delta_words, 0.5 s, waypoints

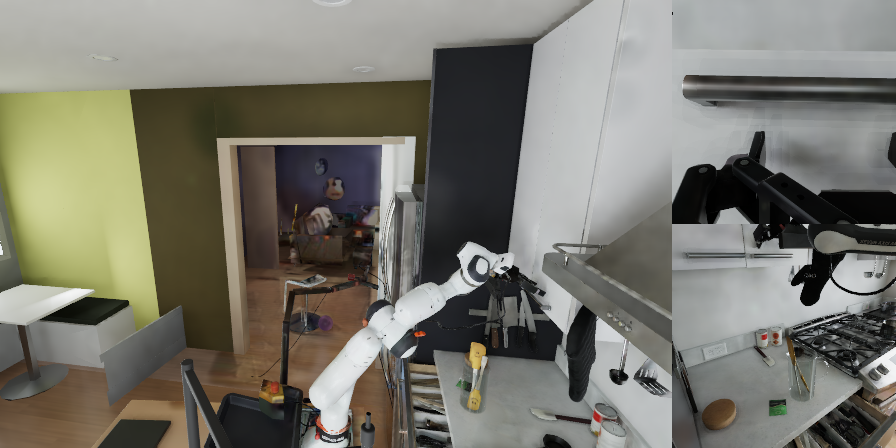R 812 548 1209, 87 45 -20, 21 2 98, 90. Camera 1117, 0 22 97, 100 0 0

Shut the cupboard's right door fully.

R left 62 up 8 away 8 tipaway 1 tipright 2 close 1
